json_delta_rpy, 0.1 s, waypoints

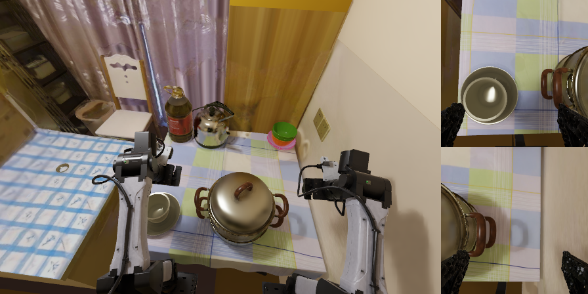R 275 -275 303, 48 -2 -88, 1 -100 2, 94. L 271 271 307, 49 -1 -87, -1 -100 1, 94. Camera -99 53 870, 69 4 -72, 9 -100 3

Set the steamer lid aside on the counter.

{"right": {"position": {"x": -0.9, "y": 10.0, "z": 0.0}, "rotation": {"roll": 1.0, "pitch": -1.6, "yaw": -2.5}, "grip": 0.57}}
